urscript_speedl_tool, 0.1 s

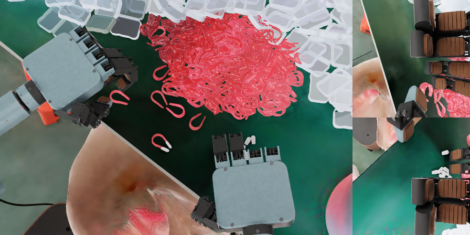R 94 741 141, 6 100 -7, -35 -4 -94, 86, tips -74 -61 116, -99 -162 117, -74 -172 114, -14 -82 62, 5 -92 53. L -102 727 307, 18 98 2, 53 -11 84, 17, tips -70 82 100, -72 116 108, -44 110 99, -12 82 61, 8 92 52. Camera 756, 1 94 33, 100 -1 0

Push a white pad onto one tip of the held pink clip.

speedl(in_tool([0.007, 0.025, 0.003, 0.00, 0.00, 0.00]), a=5) # right
rq_move(101) # right
set_thumb([0.000, 0.000, 0.000]) # right
set_index([0.000, 0.000, 0.000]) # right
set_middle([0.000, 0.000, 0.000]) # right
set_ring([0.000, 0.000, 0.000]) # right
set_little([0.000, 0.000, 0.000]) # right
speedl(in_tool([0.000, 0.000, 0.000, 0.00, 0.00, 0.00]), a=5) # left
rq_move(230) # left
set_thumb([0.000, 0.000, 0.000]) # left
set_index([0.000, 0.000, 0.000]) # left
set_middle([0.000, 0.000, 0.000]) # left
set_ring([0.000, 0.000, 0.000]) # left
set_little([0.000, 0.000, 0.000]) # left
